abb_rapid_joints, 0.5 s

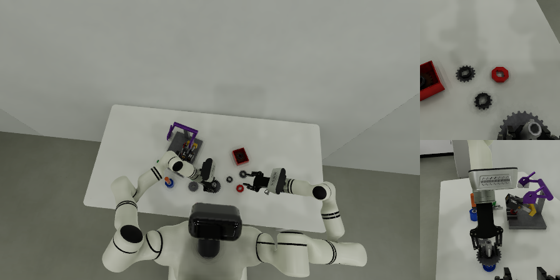R joints 0 78 -89 -110 99 72 -61, 270 -168 214, 26 72 -64, 94 -33 0, 39. L joints -44 -106 125 75 -74 -66 55, 269 -16 75, -10 -53 -84, -98 19 0, 37. Camera 19 3 1282, 38 0 -92, 3 -100 1
T_ROB_R: MoveAbsJ [-0.1,77.8,-89.2,-110.4,99.5,72.1,-60.7], vmax, fine, tool0;
T_ROB_R: g_MoveTo 39.0;
T_ROB_L: MoveAbsJ [-43.7,-106.0,124.5,75.5,-74.2,-66.2,55.2], vmax, fine, tool0;
T_ROB_L: g_MoveTo 37.2;

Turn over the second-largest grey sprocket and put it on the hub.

T_ROB_R: g_MoveTo 40.1;
T_ROB_L: MoveAbsJ [-46.7,-101.4,121.2,84.3,-76.1,-71.7,46.9], vmax, fine, tool0;
T_ROB_L: g_MoveTo 38.3;
